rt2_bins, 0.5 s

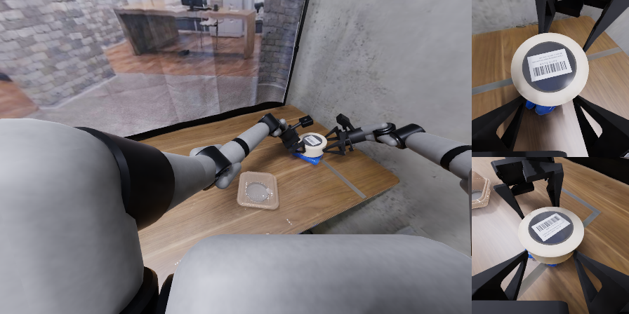R 570 -338 77, 27 72 -64, 94 -35 0, 79. L 584 -234 60, 6 -76 -65, -100 -9 1, 79. Base. Camera 66 59 509, 70 0 -71, 0 -100 0

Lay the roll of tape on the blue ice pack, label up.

0 131 129 119 128 127 126 34 130 131 123 128 127 128 34 128 128 128
